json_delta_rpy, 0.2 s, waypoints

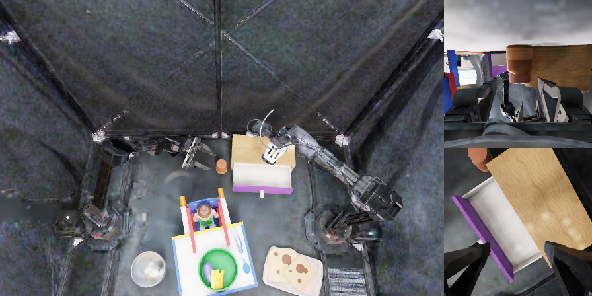R 243 -206 226, 12 17 -98, 82 -57 0, 63. L 278 38 63, -33 -93 -14, 94 -34 1, 64. Camera -231 -23 1260, 43 1 -90, 2 -100 0

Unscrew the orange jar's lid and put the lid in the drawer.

{"right": {"position": {"x": -8.6, "y": 31.8, "z": 14.0}, "rotation": {"roll": 1.8, "pitch": -1.5, "yaw": -4.0}, "grip": 0.98}, "left": {"position": {"x": 4.0, "y": 2.1, "z": -8.0}, "rotation": {"roll": 0.4, "pitch": 1.0, "yaw": 0.4}, "grip": 1.00}}
